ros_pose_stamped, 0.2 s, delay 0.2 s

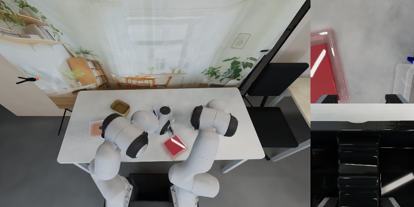R 480 -441 21, -2 0 -100, -42 -91 1, 38. L 405 -111 110, 4 -9 -99, 91 42 0, 47. Camera -148 -40 1255, 57 2 -82, 2 -100 -1
right_pose: {position: {x: 0.4803, y: -0.4407, z: 0.0210}, orientation: {x: 0.977, y: -0.214, z: -0.011, w: 0.001}}
right_gripper: {position: 0.0384}
left_pose: {position: {x: 0.4047, y: -0.1113, z: 0.1103}, orientation: {x: 0.538, y: 0.841, z: -0.027, w: 0.043}}
left_gripper: {position: 0.0467}

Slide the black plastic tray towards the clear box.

right_pose: {position: {x: 0.4662, y: -0.4078, z: 0.0296}, orientation: {x: 0.995, y: -0.104, z: -0.001, w: -0.001}}
right_gripper: {position: 0.0352}
left_pose: {position: {x: 0.3203, y: -0.0910, z: 0.1155}, orientation: {x: 0.495, y: 0.864, z: -0.044, w: 0.079}}
left_gripper: {position: 0.0534}
